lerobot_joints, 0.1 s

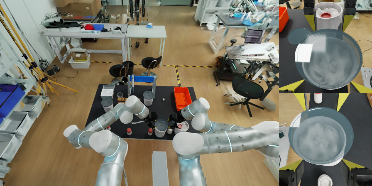R joints -112 91 -39 131 -52 55 0, 535 -184 160, 0 53 -85, 100 0 0, 60. L joints 57 72 20 126 104 15 -57, 533 -58 162, 1 -53 -85, -100 -2 0, 61. Camera -98 51 1269, 67 2 -75, 4 -100 0
{"right_j1.pos": -112.0, "right_j2.pos": 90.6, "right_j3.pos": -39.4, "right_j4.pos": 130.8, "right_j5.pos": -52.2, "right_j6.pos": 54.6, "right_j7.pos": -0.2, "right_grip.pos": 71, "left_j1.pos": 56.8, "left_j2.pos": 71.8, "left_j3.pos": 20.0, "left_j4.pos": 125.8, "left_j5.pos": 103.8, "left_j6.pos": 15.1, "left_j7.pos": -56.9, "left_grip.pos": 72}

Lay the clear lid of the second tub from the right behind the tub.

{"right_j1.pos": -111.3, "right_j2.pos": 88.3, "right_j3.pos": -37.5, "right_j4.pos": 129.0, "right_j5.pos": -50.8, "right_j6.pos": 53.7, "right_j7.pos": -0.4, "right_grip.pos": 71, "left_j1.pos": 56.1, "left_j2.pos": 70.9, "left_j3.pos": 19.5, "left_j4.pos": 124.2, "left_j5.pos": 103.3, "left_j6.pos": 15.0, "left_j7.pos": -56.7, "left_grip.pos": 71}
